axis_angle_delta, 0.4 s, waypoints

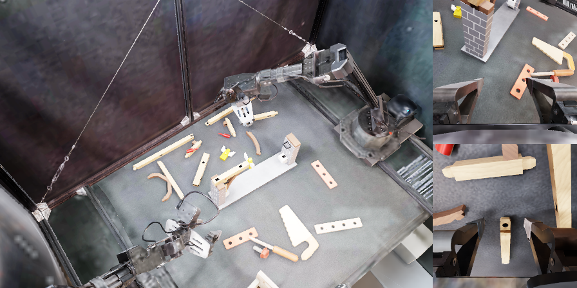R 317 -168 23, -12 -31 -94, 93 -37 0, 48. L 38 203 101, 9 -80 -59, -92 -29 26, 62. Camera -285 417 1215, 41 -31 -86, -59 -80 0

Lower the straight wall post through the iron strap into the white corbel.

right position: -0.3 -0.2 -1.5; rotation: -0.57 0.82 0.04 0.4; gripper: 4.8
left position: 0.0 0.0 0.0
